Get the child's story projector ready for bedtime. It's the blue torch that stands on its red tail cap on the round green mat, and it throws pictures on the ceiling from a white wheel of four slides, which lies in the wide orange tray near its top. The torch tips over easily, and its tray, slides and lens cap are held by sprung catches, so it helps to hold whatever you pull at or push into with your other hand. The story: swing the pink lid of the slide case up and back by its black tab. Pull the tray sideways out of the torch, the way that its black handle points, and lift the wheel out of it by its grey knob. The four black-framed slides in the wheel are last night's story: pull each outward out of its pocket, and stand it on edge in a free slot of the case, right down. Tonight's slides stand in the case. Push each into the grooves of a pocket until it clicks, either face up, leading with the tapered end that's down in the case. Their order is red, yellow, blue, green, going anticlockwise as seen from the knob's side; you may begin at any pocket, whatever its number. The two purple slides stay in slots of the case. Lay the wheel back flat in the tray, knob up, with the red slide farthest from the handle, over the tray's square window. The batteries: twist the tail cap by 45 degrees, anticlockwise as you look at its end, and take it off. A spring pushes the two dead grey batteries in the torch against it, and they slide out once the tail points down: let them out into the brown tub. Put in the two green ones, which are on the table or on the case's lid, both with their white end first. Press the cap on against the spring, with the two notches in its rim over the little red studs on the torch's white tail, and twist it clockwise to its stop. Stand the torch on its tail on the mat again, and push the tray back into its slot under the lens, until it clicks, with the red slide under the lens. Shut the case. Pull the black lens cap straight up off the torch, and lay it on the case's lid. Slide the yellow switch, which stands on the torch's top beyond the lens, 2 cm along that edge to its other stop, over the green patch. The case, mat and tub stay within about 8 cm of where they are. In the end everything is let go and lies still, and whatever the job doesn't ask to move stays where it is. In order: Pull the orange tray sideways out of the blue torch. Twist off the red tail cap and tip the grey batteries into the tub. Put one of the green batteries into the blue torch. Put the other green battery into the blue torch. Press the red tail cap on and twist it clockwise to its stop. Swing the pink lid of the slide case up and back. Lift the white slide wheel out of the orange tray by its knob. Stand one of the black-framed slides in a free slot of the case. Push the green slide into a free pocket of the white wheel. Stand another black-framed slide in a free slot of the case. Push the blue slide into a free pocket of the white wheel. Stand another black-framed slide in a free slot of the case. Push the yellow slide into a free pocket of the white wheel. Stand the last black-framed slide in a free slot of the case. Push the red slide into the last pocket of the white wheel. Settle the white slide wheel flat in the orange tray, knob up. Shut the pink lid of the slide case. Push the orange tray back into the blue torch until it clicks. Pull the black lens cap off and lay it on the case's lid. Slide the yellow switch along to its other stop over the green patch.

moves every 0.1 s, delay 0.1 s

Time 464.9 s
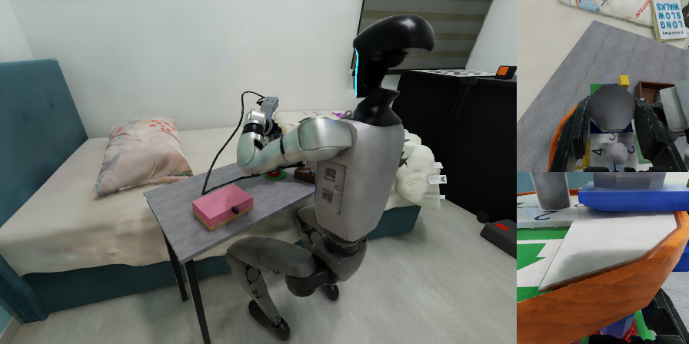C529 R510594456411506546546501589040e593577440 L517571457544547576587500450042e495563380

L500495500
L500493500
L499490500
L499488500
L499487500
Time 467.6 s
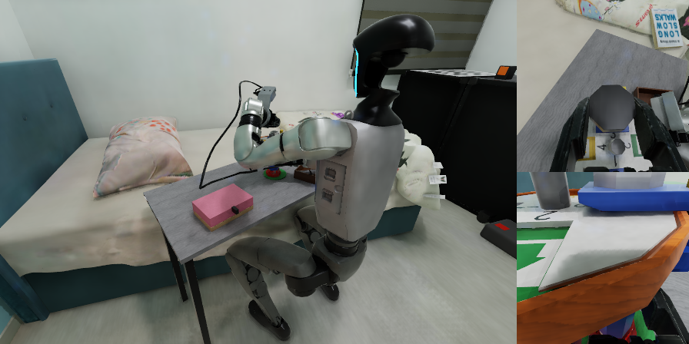C529 R510594456411506545545501589040e593577440 L513562455544544578588498452042e493559380

L489494490506499494490
L492495493505500495490
L492497492504499496490
L490500491503498496490
L488502489503497496490
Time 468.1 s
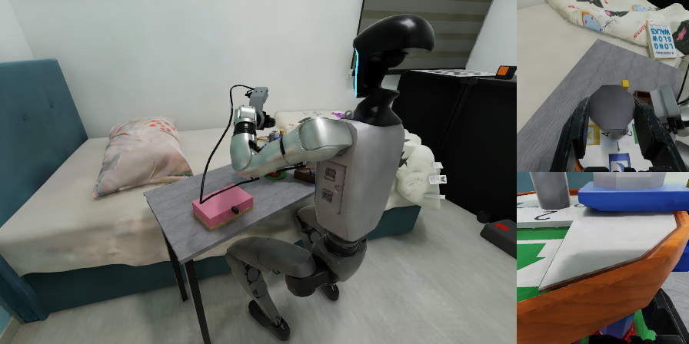C529 R510594456411506545545501589040e593577440 L509561451545536582589494454042e492563374

L489501489504498496490
L489501489504498497490
L488500489504498497490
L488501489503497497490
L489502489503497497490
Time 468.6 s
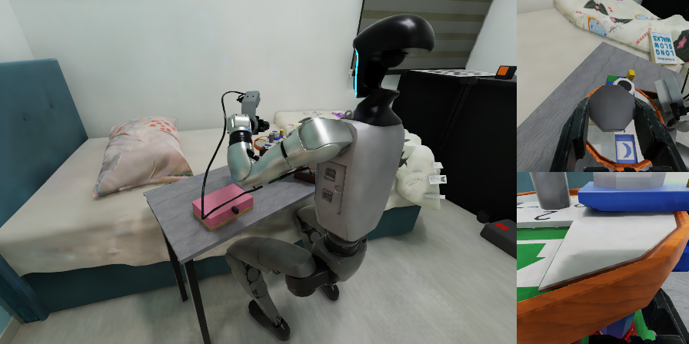C529 R510594456411506545545501589040e593577440 L503562446543530585590491458042e492566368

L489504489502497498490
L489504489502497498490
L489505489502497499490
L490505489502497498490
L489505489502496499490
